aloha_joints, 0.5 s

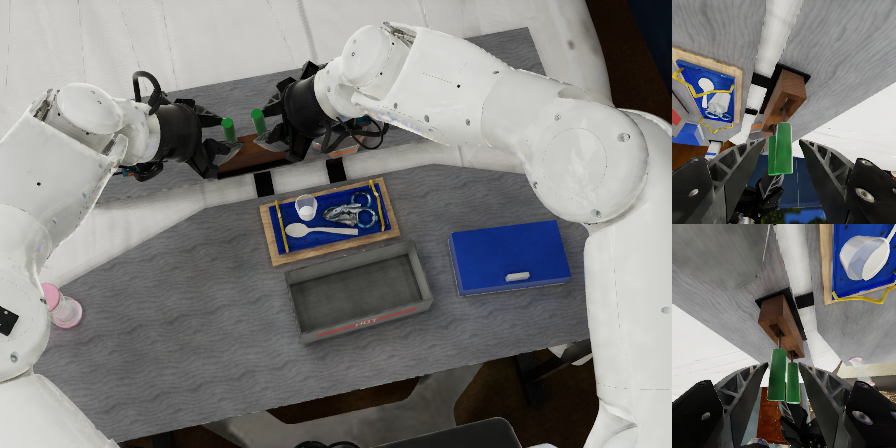R joints 17 -83 -54 -61 -72 -7 -32, 579 65 271, 26 63 -73, -93 36 -2, 44. L joints 160 60 -124 -65 84 -2 43, 577 113 272, 29 -64 -71, 91 41 0, 42. Camera 72 65 1143, 35 -8 -93, -22 -98 0
[2.795, 1.040, -2.156, -1.129, 1.459, -0.034, 0.757, 0.52, 0.298, -1.449, -0.937, -1.073, -1.258, -0.117, -0.554, 0.54]

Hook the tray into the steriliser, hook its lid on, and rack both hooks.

[2.794, 1.044, -2.150, -1.121, 1.455, -0.033, 0.761, 0.00, 0.292, -1.459, -0.937, -1.060, -1.259, -0.121, -0.558, 0.00]
